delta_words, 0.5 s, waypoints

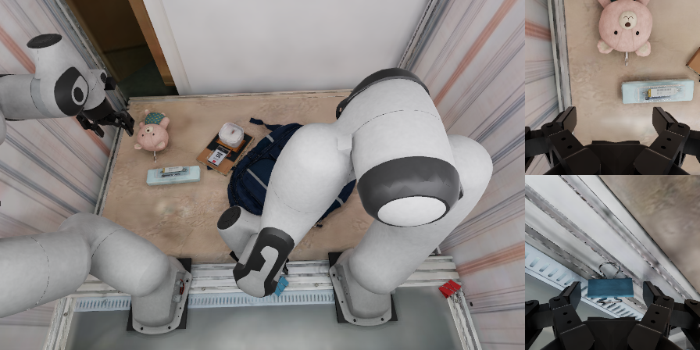R 20 931 140, 35 88 -31, 66 0 75, 70. L -475 716 549, 0 100 0, 100 0 3, 85. Camera 951, -2 88 48, 100 2 0

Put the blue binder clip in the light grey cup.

R left 2 up 1 near 2 tipaway 0 open 1 L right 0 open 1
